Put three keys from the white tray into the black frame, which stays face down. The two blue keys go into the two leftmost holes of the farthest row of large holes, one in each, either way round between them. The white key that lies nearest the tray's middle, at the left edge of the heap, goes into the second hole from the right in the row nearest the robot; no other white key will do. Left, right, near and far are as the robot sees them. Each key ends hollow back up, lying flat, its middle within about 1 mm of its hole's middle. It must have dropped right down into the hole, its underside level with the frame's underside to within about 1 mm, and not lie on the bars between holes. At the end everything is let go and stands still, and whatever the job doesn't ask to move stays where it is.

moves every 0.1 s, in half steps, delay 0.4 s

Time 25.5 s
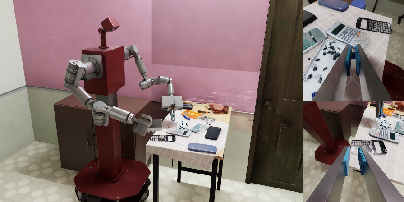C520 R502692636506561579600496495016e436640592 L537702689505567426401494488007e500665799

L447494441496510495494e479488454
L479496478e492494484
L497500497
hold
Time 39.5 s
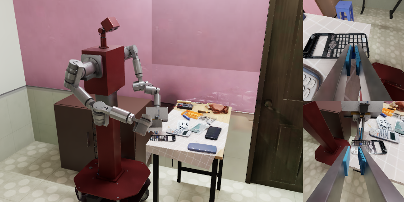C520 R502692636506561579600496495015e436640592 L511709660497567426400501504007e490664776

L503502497
L502504499
L502504499
L503504497
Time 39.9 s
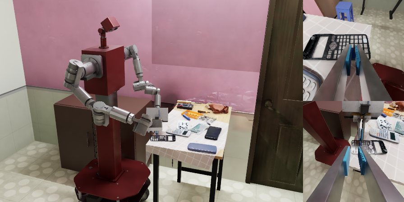C520 R502692636506561579600496495015e436640592 L511710659497566425400501504007e491664776

L502504499
L500500500
hold
hold
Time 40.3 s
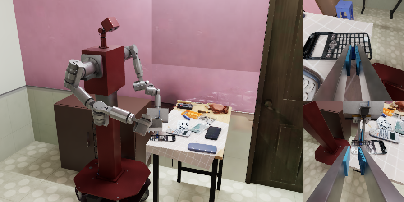C520 R502692636506561579600496495015e436640592 L512711659497567426400501504007e491663776

hold
L501502497
L503502497
L503502497
L503502497
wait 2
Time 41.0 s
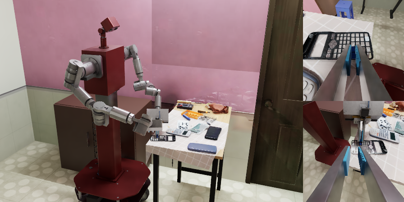C520 R502692636506561579600496495015e436640592 L512711658497567426400501504007e492663776

hold
hold
hold
L499500498
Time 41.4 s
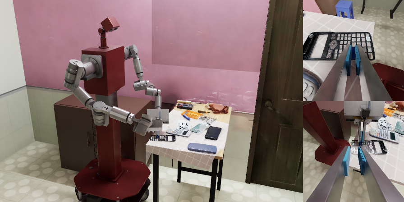C520 R502692636506561579600496495015e436640592 L512712658497567426400501504007e492663775

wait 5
L500500500500498500514
L498500501500498500508
hold
hold
hold
hold
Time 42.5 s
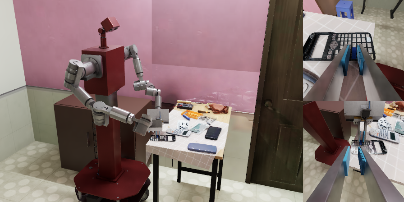C520 R502692636506561579600496495015e436640592 L512711658498567426400501504016e492662775

hold
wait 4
L503494503e506498504
L511478513e517498517
L516460526497498499500e529498532
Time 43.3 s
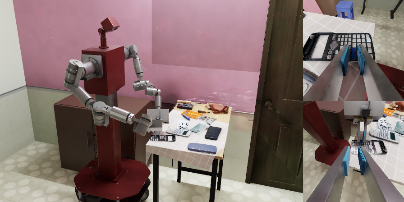C520 R502692636506561579600496495015e436640592 L512711658498567426400501504015e492663776

L516448539e536498547
L507444549e542494553
L501446555e543490555
L494454555502502499500e538488552
L489468546e529488540
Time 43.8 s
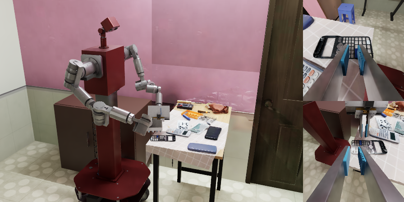C520 R502692636506561579600496495015e436640592 L514705661499565424400501502015e496662780

L492482531e518492525
L498494511e506496506
hold
hold
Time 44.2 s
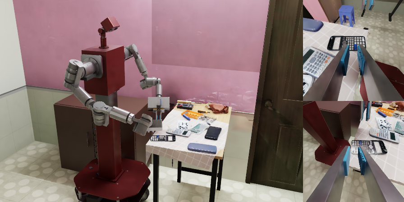C520 R502692636506561579600496495015e436640592 L514694672498565424400501503015e503661790

hold
hold
L499510492501502502485
L498518484501502502485
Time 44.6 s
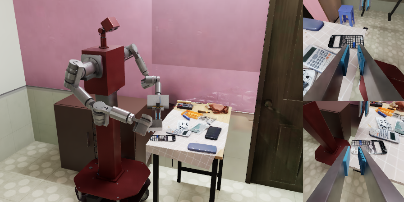C520 R502692636506561579600496495015e436640592 L513692675498566425400501503015e505660794

L499518479e466522472
L499518479e457528469
L498518482
L498520482
L498520482
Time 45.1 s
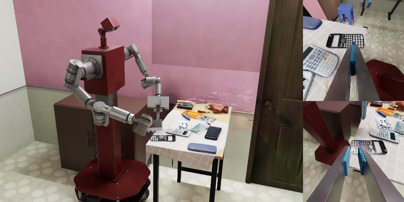C520 R502692636506561579600496495015e436640592 L513695672497566425400501505000e504660791

L498518482e472512476
L498516484e470512477
L496512484
L498512488
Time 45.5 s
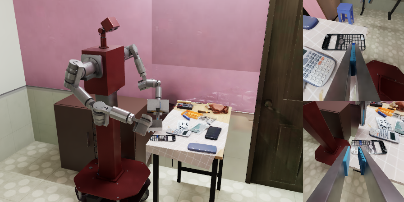C520 R502692636506561579600496495015e436640592 L512700668497567425400500504000e498663786

L498512488
L498512488
L498510490
L499508492
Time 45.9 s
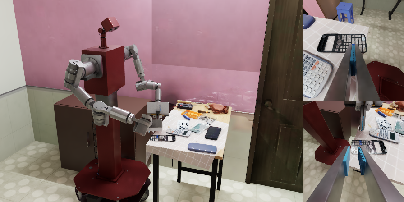C520 R502692636506561579600496495015e436640592 L512703666497567425400500504000e495664783

L499508492
L499508492
L500506494
L500506494
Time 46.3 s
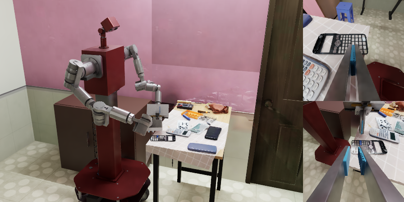C520 R502692636506561579600496495015e436640592 L512705663497567425400500504000e494664781

L500506494
L501504496
L501504496
L499504496
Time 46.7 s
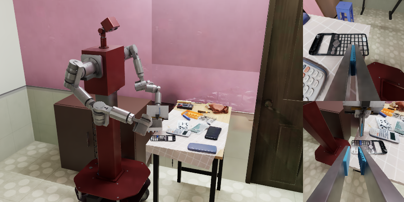C520 R502692636506561579600496495015e436640592 L511707662497567425400500504000e493664779

L499502496
L501504496
L501504496
hold
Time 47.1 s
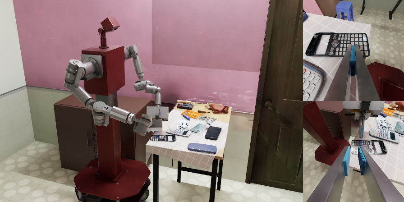C520 R502692636506561579600496495015e436640592 L511708661497567426400500504000e493664779

L499502498
hold
L501502497
L501504496
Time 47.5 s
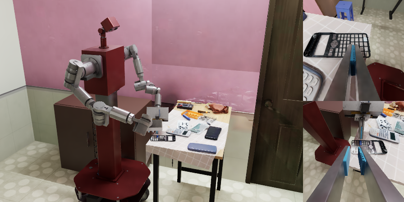C520 R502692636506561579600496495015e436640592 L511709660497567426400500504000e493663778

L499504496
L499502496
L499502496
L499502498
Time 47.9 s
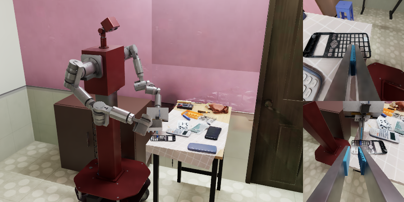C520 R502692636506561579600496495015e436640592 L512710660497567426400500504000e493663777

hold
hold
hold
L502500499
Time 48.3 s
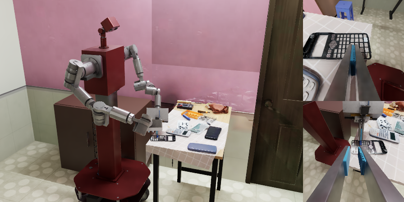C520 R502692636506561579600496495015e436640592 L511710659497567426400500504000e492663777

L504502499
L506502498
L504500499
L502502499
L500504500
hold
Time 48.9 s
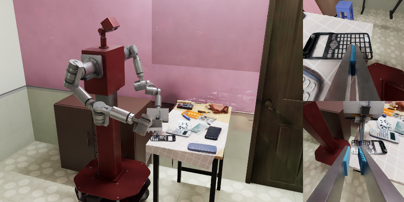C520 R502692636506561579600496495015e436640592 L512710659497567426400500504000e493663776

L499502498
L500504500
L500504500
L500504500
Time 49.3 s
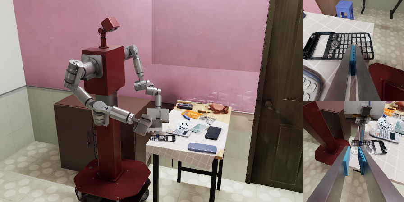C520 R502692636506561579600496495015e436640592 L512711659497567426400500504000e493663776

hold
hold
hold
hold
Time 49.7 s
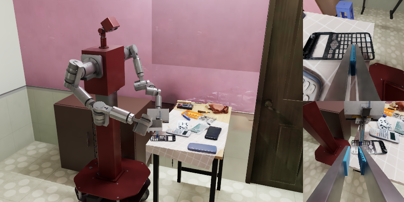C520 R502692636506561579600496495015e436640592 L512711658497567425400501504000e493662776

L500502500
L500504500
L500504500
L500504500
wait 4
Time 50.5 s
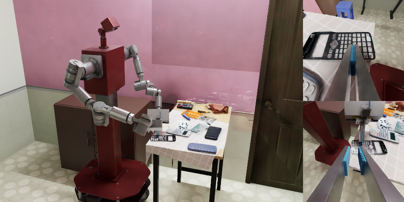C520 R502692636506561579600496495015e436640592 L513711658498566425400501504000e493662776

hold
L500502500
hold
L500502500
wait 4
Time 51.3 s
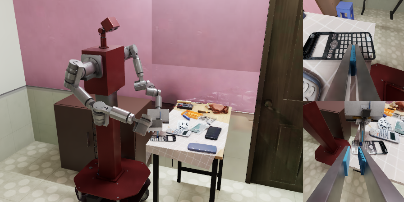C520 R502692636506561579600496495015e436640592 L513712658498566425400501504000e493662776

L500498500
L500496500
L500492500
L500492500
L502490499
L500488500
L499484504500500500524
L502482510499500498524
L503480514499500498509
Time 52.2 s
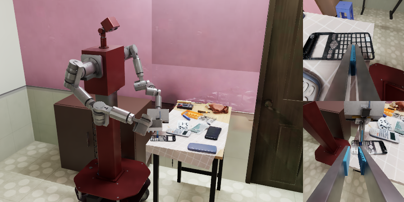C520 R502692636506561579600496495015e436640592 L512711658497566425400500504000e493663776

L502480516
L500486513
L502496506
hold
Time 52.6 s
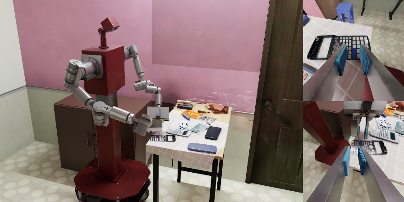C520 R502692636506561579600496495015e436640592 L513706660497566425400501504024e493663778

hold
hold
L499502496500500500476
L498508494500500500476
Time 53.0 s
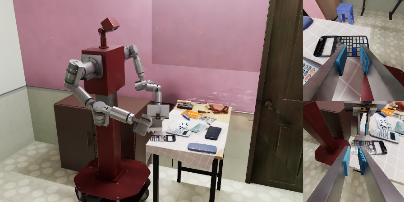C520 R502692636506561579600496495015e436640592 L513705661497566425400501504024e494663779

L499504496
L499504496
L499508496
L499506498
L499504496
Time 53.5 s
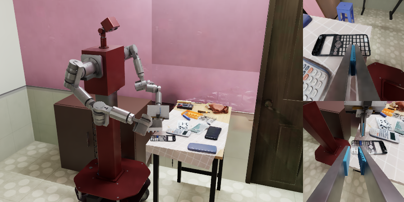C520 R502692636506561579600496495015e436640592 L513706661497566425400501504000e494663779

L499506496
L499506496
L499504498
L499502498
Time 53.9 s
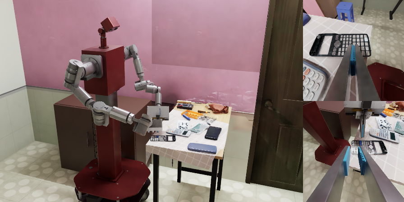C520 R502692636506561579600496495015e436640592 L512707661497566425400501504000e493663779

L499504498
L499504498
L499504498
L501502497
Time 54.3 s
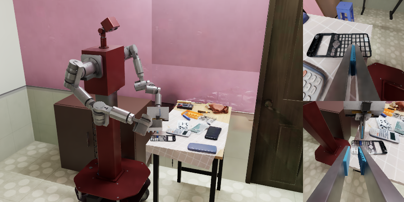C520 R502692636506561579600496495015e436640592 L512709660497566425400501504000e493663778

L499502498
L499504496
L499504496
L499502498
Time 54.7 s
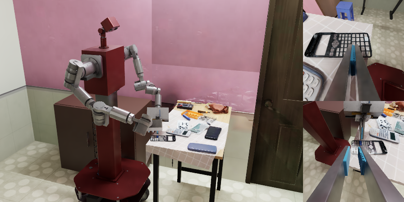C520 R502692636506561579600496495015e436640592 L512709660497566425400501504000e493663778

L499504498
L499504498
L501502497
L501502497
